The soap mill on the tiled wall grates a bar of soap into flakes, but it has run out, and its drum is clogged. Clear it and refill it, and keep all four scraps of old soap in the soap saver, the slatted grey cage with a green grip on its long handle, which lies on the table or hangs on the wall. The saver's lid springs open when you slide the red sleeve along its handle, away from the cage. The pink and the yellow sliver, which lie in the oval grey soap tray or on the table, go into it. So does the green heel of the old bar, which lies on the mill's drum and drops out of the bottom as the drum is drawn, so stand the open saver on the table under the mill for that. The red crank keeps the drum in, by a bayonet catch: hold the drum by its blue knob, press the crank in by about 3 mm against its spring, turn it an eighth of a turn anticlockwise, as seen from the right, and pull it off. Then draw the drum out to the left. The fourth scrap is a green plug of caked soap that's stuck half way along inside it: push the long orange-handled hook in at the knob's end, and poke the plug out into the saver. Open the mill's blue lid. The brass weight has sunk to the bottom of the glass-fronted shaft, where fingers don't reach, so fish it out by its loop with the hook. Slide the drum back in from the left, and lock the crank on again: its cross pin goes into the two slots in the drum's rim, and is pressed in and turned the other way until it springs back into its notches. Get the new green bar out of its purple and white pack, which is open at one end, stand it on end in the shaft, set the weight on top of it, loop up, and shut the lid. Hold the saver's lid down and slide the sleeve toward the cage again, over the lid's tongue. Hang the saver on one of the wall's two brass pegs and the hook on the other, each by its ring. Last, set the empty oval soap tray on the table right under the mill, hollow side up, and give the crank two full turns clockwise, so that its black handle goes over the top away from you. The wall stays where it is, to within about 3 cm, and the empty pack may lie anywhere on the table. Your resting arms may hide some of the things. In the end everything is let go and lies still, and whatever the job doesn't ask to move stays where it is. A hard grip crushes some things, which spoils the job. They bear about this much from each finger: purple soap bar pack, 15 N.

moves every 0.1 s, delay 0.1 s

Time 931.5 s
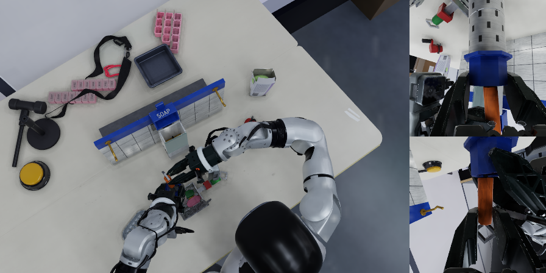C573 R478736300415534460533477408016e560725324 L482748301516573567401511511037e459714229

R498477503501503506490
R498475502500502504490
R498475503
R498474503
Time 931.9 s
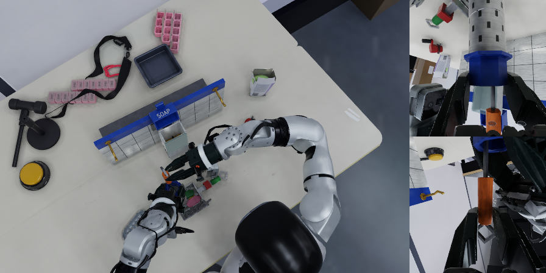C573 R477727301412530463532482407016e560722325 L482748301516573567401511511037e459714229

R498476505
R498475506
R498474506
R497470507
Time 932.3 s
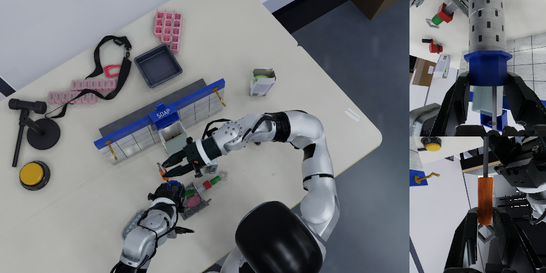C573 R476720302412530464532482407016e558717325 L482748301516573567401511511037e459714229

R497466507
R500464513500507500490
R503466518501514500490
R507471525503523501490
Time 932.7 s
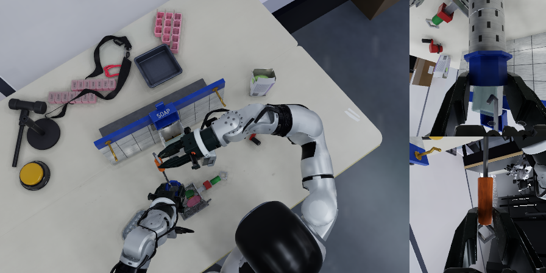C573 R475708305410530469527484405016e556710325 L482748301516573567401511511037e459714229

R510475527504529501490
R513478528506532501490 L496492501498496495490
R513476525506531502490 L492484501497491490490
R512477528506532502490 L485492503493482479490
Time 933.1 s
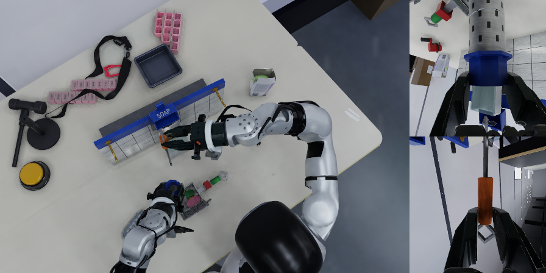C573 R478700315405530504493492401016e560704325 L481747301515573567401513508037e459714230

R512480530506533502490 L480505503491476472490
R510490530504532501490 L477512505490472467490
R508498529502531501490 L476512506490471467490
R505507527500530500490 L477511507491471466490
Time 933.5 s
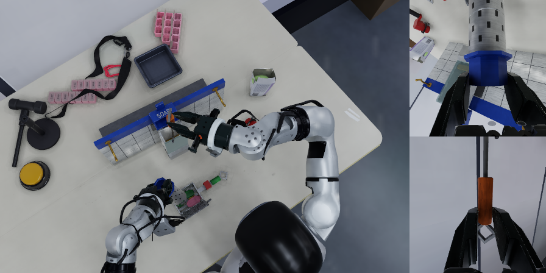C573 R482693325413525542456499410016e559700324 L474748303519575564412541478037e459714230

R505510527499530500490 L477512506491471466490
R504507518499520500490 L476511506491471466490
R503501512500511501490 L477510506491471467490
R502497506501504501490 L477510507491471466490
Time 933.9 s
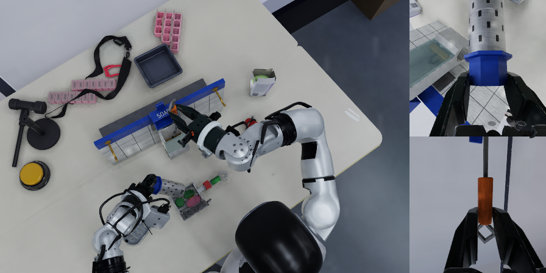C573 R483697332429527565433498426016e554701323 L464754305525574562452565441037e459718233

R501497503 L476509507492471466490
R501497503 L476509507492471466490
R501497503 L475507507492470467490
R501498503e505492498 L476509511493472469490
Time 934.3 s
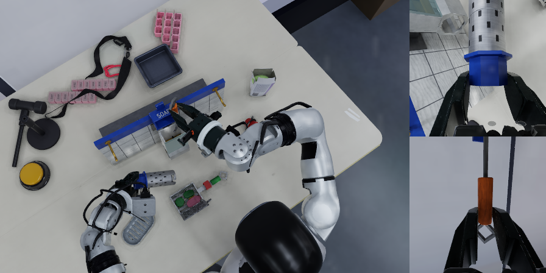C573 R483697332429526565432499427016e554700323 L455760307530572563503565424037e459722238

R501499503e505491498 L476510515494473470490
L482510521497482481490
R498504497 L486506525500490491490
L491501516502497498490
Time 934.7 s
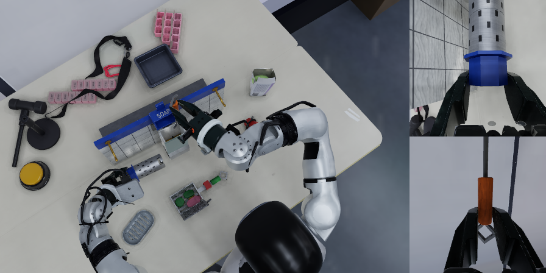C573 R483696333430525567431499428016e555699323 L450766314534568565537554424037e461727247

L495498506
L495494500
L501492503
L502492505
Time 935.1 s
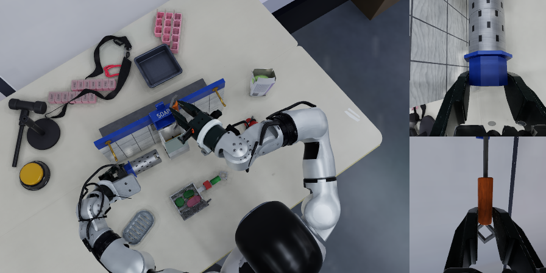C573 R483696333430526567431499428016e555699323 L448767315533569565539553425037e463728252

L501492505
L500494503
L500496501
L501497501
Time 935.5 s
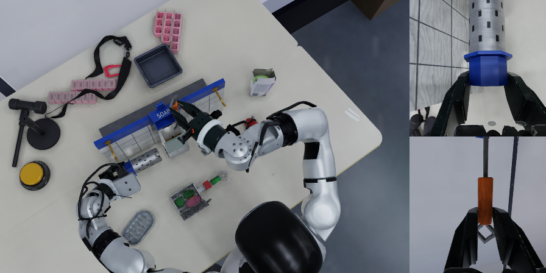C573 R483696333430526566431499428016e555698323 L448765316533568566537555425037e463727253

hold
hold
L501501500
L502501500499499499490
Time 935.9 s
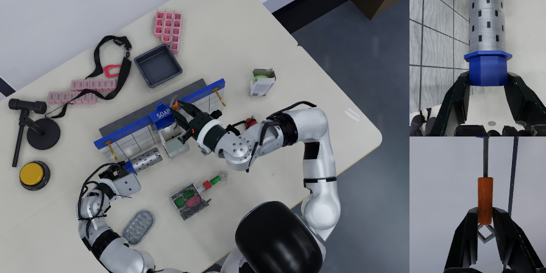C573 R483696333430526566431499428016e555698323 L448765316533567567538555426037e462727252

L503502499
L503502499499500498490
L502503499
L502502499
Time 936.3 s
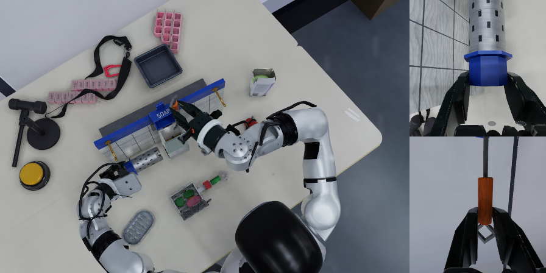C573 R483696333430526566431499428016e555698323 L449765316534567566539554426037e462727251

hold
hold
hold
hold
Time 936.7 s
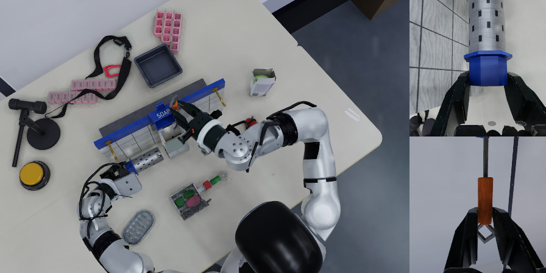C573 R483696333430526566431499427016e555699323 L449765316534567566539554425037e462727251

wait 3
R500501500
R500502500499500499490
R500507501
R500512501499499498490
R500519501
R500523501
R500528501
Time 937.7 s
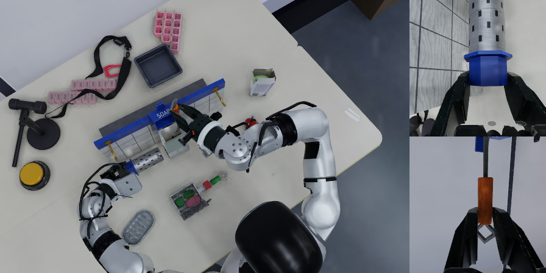C573 R483701333430529565432499427016e556701323 L449765316534567566539554425037e462727251

R500530500
R499529500e503514503
R499527499e502513502
R500522500
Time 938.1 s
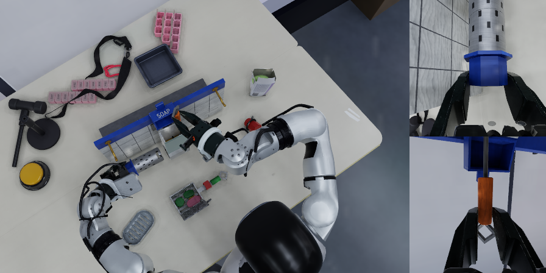C573 R483713333430529565432499427016e557707325 L449765316534567566539554425037e462727251

R500519500
R499509499
R499503499
hold
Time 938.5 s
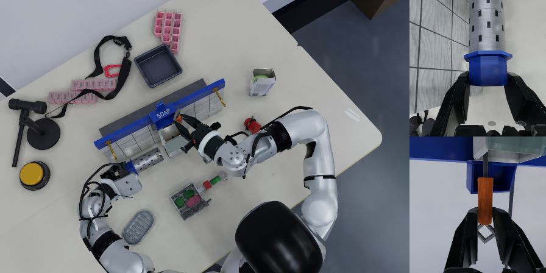C573 R484718333430529566431499427016e557710325 L449765316534567566539554425037e462727251

hold
hold
R497500498
R494501497
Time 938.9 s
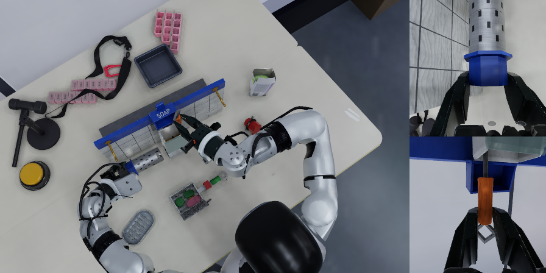C573 R483718333430528565432499427016e557710325 L449765316534567566539554425037e462727251

R493501497
R493500498
R494498497
R494498496
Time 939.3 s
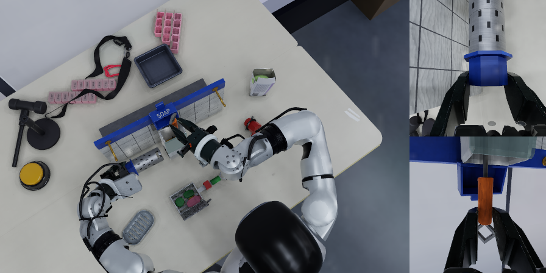C573 R481719331429529564433499426016e554710325 L449765316534567566539554425037e462727251

R497498498
R498498500
R499498500
hold
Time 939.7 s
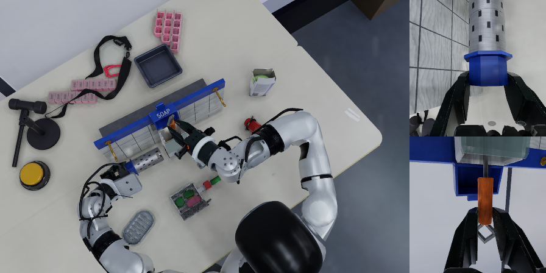C573 R480719330430529565432499427016e553710325 L449765316534567566539554425037e462727251

R500493500
R499487500
R500481500
R500479500
R500473500
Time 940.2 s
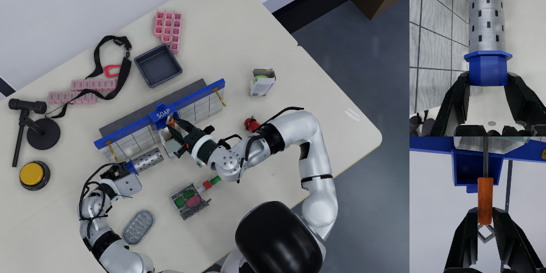C573 R480714330429528565432500427016e553707324 L449765316534567566539554425037e462727251

R500469500
R501467501e501474494
R501468501e502474493
R501470502
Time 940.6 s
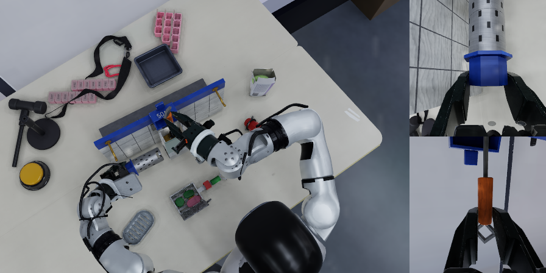C573 R480702330429526565432500426016e552699323 L449765316534567566539554425037e462727251

R500473502
R502471502
R502470500
R504478495
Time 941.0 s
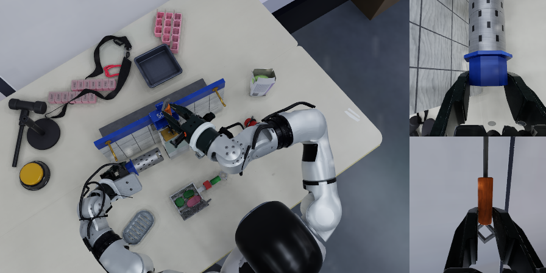C573 R480693330429527566432500427016e552693320 L449765316534567566539554425037e462727251

R506485491
R505493493
R503497496
R501499499
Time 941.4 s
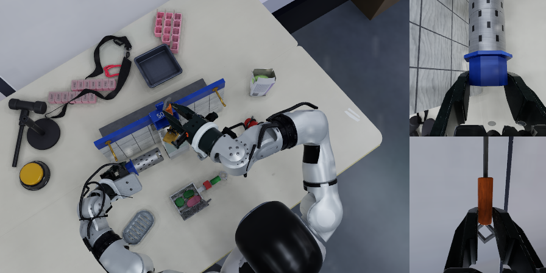C573 R481688328429528565432500427016e552690319 L449765316534567566539554425037e462727251

hold
hold
hold
hold
hold
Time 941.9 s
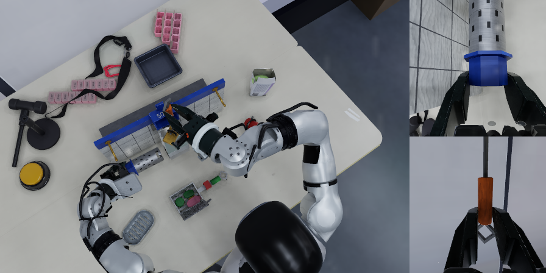C573 R481688328429528565432500426016e552690319 L449765316534567566539554425037e462727251

hold
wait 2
R511499499500499499490 L502501501499500499490
R521498498499498499490 L504501502498500498490
R529502497499497498490 L507502503497500498490
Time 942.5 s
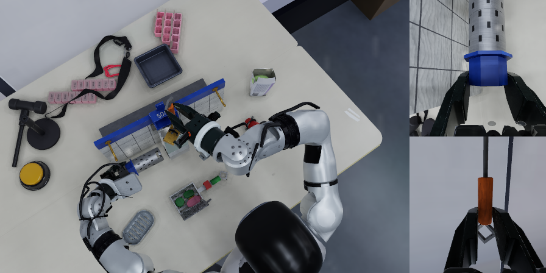C573 R485687328430528565432499427016e556690319 L449766315534568565540553425037e462727251

R529510495498496497490 L509501505498501498490
R528522499497498496490 L507500504
R526530503497500497490e533510502 L502500502
R525536506496502497490e533512500 L501498502
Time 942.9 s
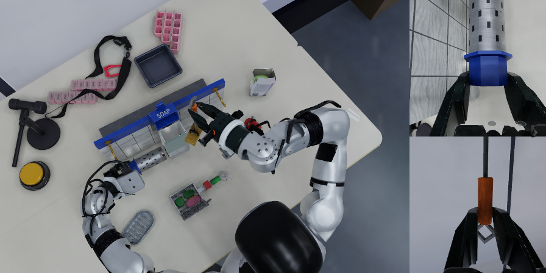C573 R496691329430531564432499427016e567692320 L451766316536568564540550423037e462728251

R525537507496502497490 L501498502
R523540506496502496490 L501498502
R523537506497502498490 L501497502
R521536506498502499490 L501498501
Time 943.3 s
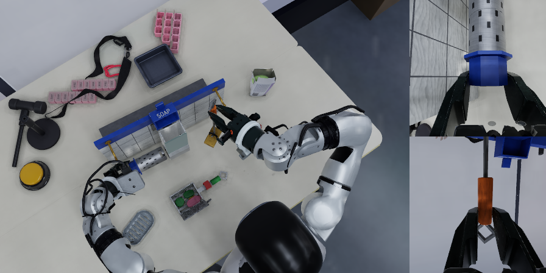C573 R506705333435538566429498430016e579697318 L451766316536568563540550423037e462728251

R520535507498502499490
R518536507498503499490
R516538507498503499490
R513539507498504499490
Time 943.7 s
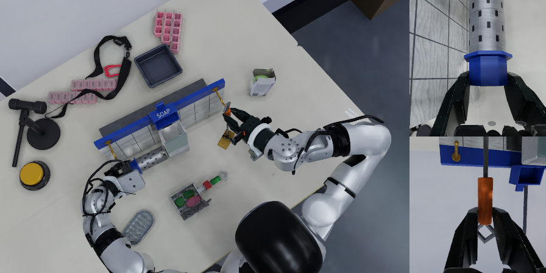C573 R514718336439541568425497434016e587700314 L452766317536568563540550423037e462727251

R511538507498505500490
R509538507498505500490
R510539507498505500490
R508538506499505500490
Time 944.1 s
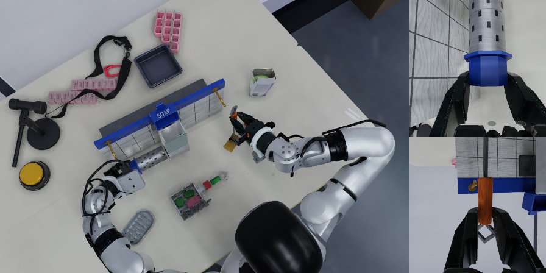C573 R518731339445544571420496440016e589704314 L452766317536568564540550423037e462727251

R507537505499504500490
R504529502
R503522502
R501516499e500516503
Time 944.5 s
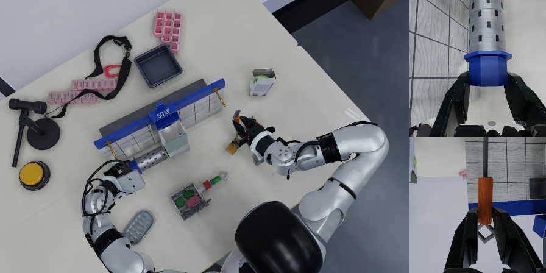C573 R520742341448545572418496443016e589709316 L452766317536568564540550423037e462727251

R500515498e500516502
R499510498
R497506499
R500506498
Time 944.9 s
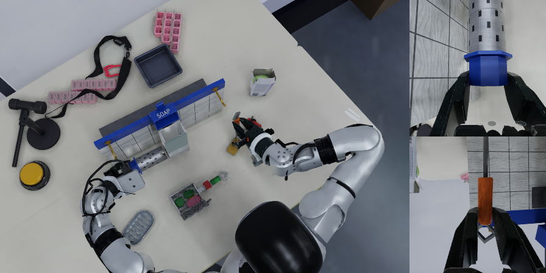C573 R520747342448544573417496444016e588713316 L452766317536568564540550423037e462727251

R501506497
R501505496
R501505496
R501505496
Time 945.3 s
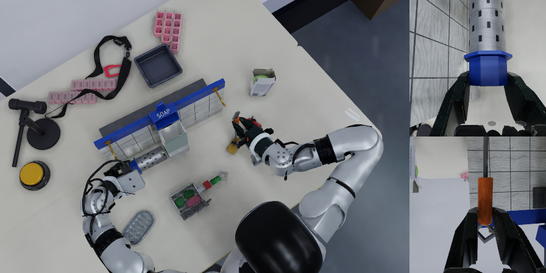C573 R520747342448544573417496444016e588714317 L452766317536568564540550423037e462727251

R501504495
R500503496
R500502496
R500502498
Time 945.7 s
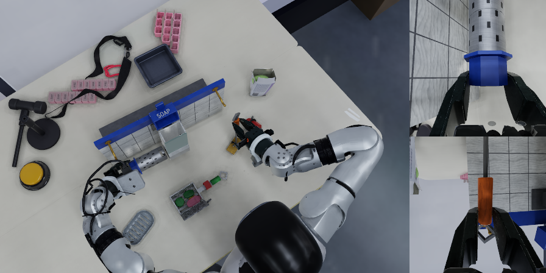C573 R520748341448545573418496444016e588714316 L452766317536568564540550423037e462727251

hold
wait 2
R500500501 L500499501
R500501501 L501499501
R501502502
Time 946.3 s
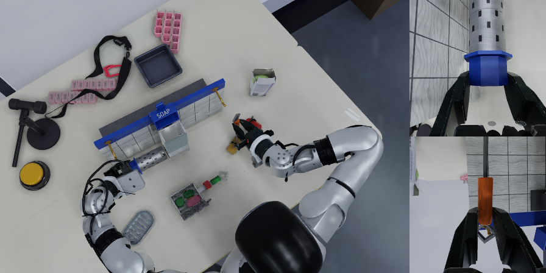C573 R520748341448545572418496443016e589714316 L451766317536568564540550423037e462727251

R501503503 L502499502
R505502508 L502499502
R509500512 L503499502
R511500515 L504499502
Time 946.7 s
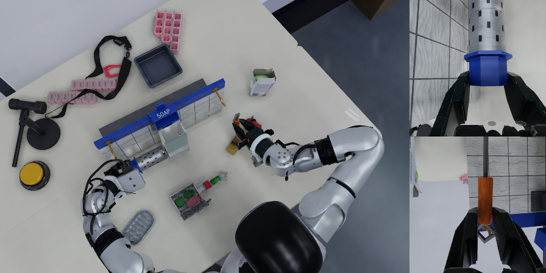C573 R521748343447544572418496443016e589713316 L452765317536568564540551424037e462727251

R511501514 L504501501
R507502509 L504501501
R504501505 L505501502
R502490503 L505500503
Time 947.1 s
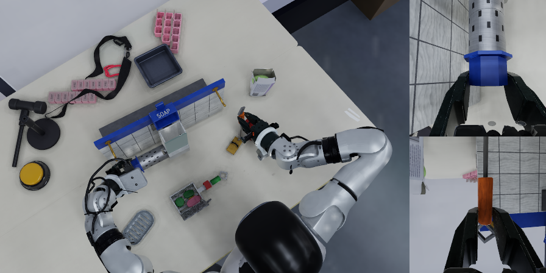C573 R524748346447544572418496442016e591710314 L453765318536568564541550424037e462727250

R503479504 L506500503
R494479500504503502490 L504499502
R485488495507504504490 L502499501
R476498492512506506490
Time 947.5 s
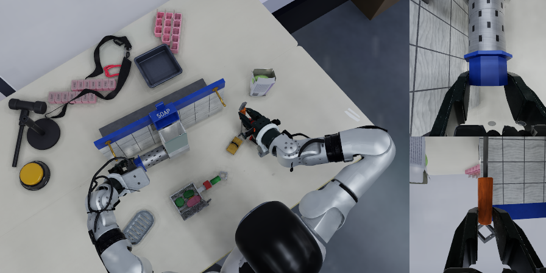C573 R521743345447542574417495444016e589711315 L455765318536568564541550423037e462727249

R475500495517508506490
R485501499513507504490
R499498505509505500490
R505498506504503499490
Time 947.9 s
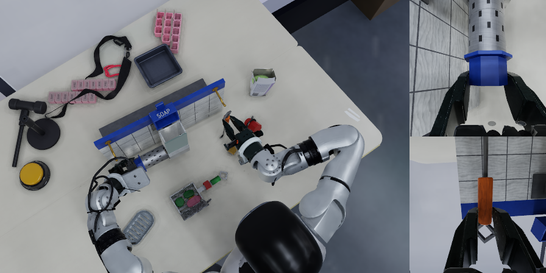C573 R515744343451528582414498449016e581722320 L455765318536568564540550423037e461727249

R501499502
hold
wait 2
R499499502 L503501502500499499490
R498499504501501500490 L506501504
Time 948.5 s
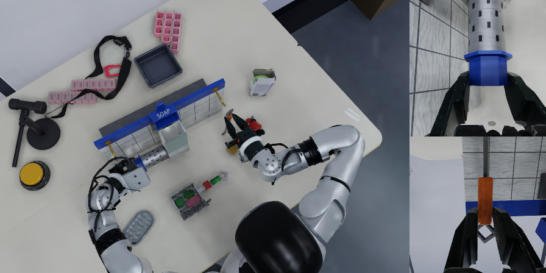C573 R515744344451527583413499450016e581722320 L455765318536568564540550423037e461727249

R496498507 L509501505
R494498510502502500490 L511501506
R494499513 L513501507
R493501514 L514501508
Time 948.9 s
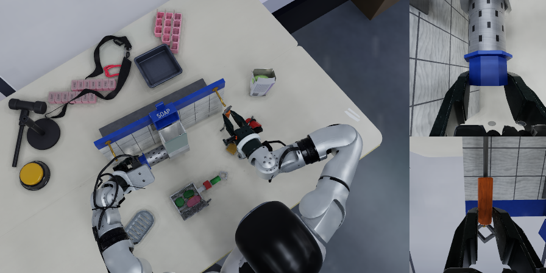C573 R513743346452525584413500451016e580723321 L458766320536568564541550424037e461727249

R494502514 L514501508
R494504512 L515501508
R496506509 L513501507
R497506506 L512501507
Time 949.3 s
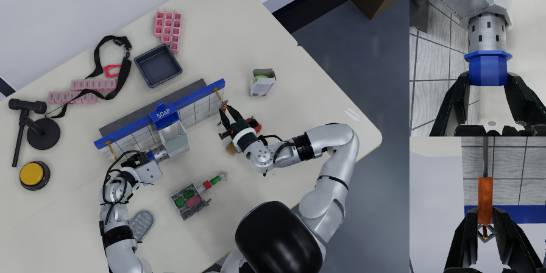C573 R511745351453525585413500451016e578723321 L463766323536568564541550424037e461727249

R499504503 L510501506
R500502502 L510500506
L509500505
L509500505
